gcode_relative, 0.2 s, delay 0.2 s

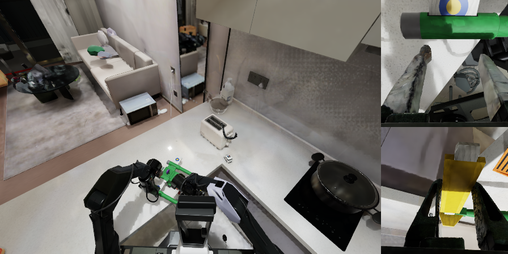R 297 -12 87, 31 -17 -94, 40 91 -3, 29. L 283 227 105, 1 0 -100, -41 -91 -1, 55. Camera -50 2 966, 70 3 -72, 4 -100 0

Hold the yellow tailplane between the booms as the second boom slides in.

T1 G91 G1 X0.2 Y0.5 Z0.1 A0.0 B0.0 C0.0 S16.8
T2 G91 G1 X0.0 Y0.0 Z0.0 A0.0 B0.0 C0.0 S55.7
